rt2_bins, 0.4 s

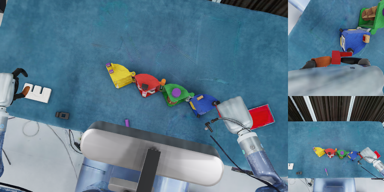R 381 -251 206, 9 1 -100, 77 63 8, 17, tips 3 103 107, -8 119 132, -13 79 74, -29 85 66, -47 88 59. L 332 440 226, 47 -38 -80, 88 23 40, 31, tips -2 100 115, 15 130 135, 23 76 92, 36 81 76, 55 87 71. Camera 216 -5 1103, 18 4 -98, 23 -97 0

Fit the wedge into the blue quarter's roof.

0 136 155 103 129 139 141 255 128 128 128 128 128 128 128 128 128 128 128 128 128 128 128 128 128 128 128 128 128 166 128 128 128 128 128 128 128 128 128 128 128 128 128 128 128
